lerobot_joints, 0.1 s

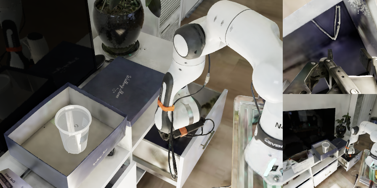R joints -45 90 -1 -93 9 185 -4, 309 -350 251, 1 -3 -100, 76 65 -2, 50. Camera 218 695 1490, 16 -72 -68, -98 -22 0
{"j1.pos": -45.1, "j2.pos": 89.6, "j3.pos": -0.6, "j4.pos": -92.9, "j5.pos": 8.9, "j6.pos": 185.5, "j7.pos": -4.3, "grip.pos": 58}

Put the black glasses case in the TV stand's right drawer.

{"j1.pos": -41.5, "j2.pos": 75.5, "j3.pos": -2.1, "j4.pos": -110.2, "j5.pos": 12.1, "j6.pos": 187.9, "j7.pos": -0.3, "grip.pos": 67}
